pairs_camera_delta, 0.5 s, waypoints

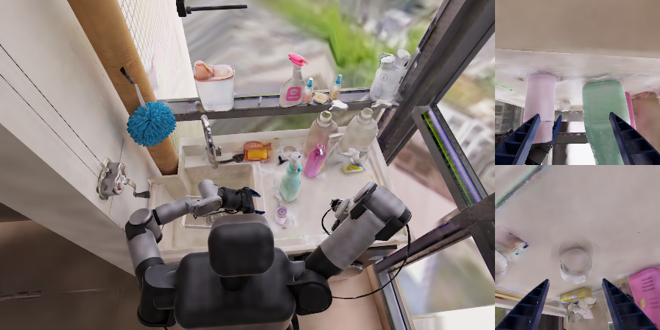R 429 184 1288, 18 3 98, -90 -41 17, 61. L 61 175 1284, 75 20 63, -22 -82 52, 77. Camera 1265, -1 -52 -85

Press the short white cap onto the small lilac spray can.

R: position x=+13 y=-4 z=+58 rotation rx=+1.0 ry=-0.2 rz=-0.3 grip=-2 | L: position x=+0 y=+0 z=+0 grip=+1
